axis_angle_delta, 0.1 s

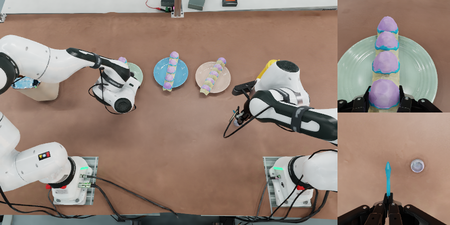R 209 -276 151, -24 15 -96, 35 -91 -23, 4. L 463 288 33, 65 17 -75, 24 -97 -1, 46. Camera -42 33 1046, 32 2 -95, 0 -100 -2

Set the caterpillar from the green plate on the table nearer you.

right position: 0.0 0.0 0.0; rotation: -0.09 -0.98 -0.19 0.1; gripper: 0.0
left position: -0.1 -0.1 4.2; rotation: 0.43 -0.71 -0.56 0.1; gripper: 4.6
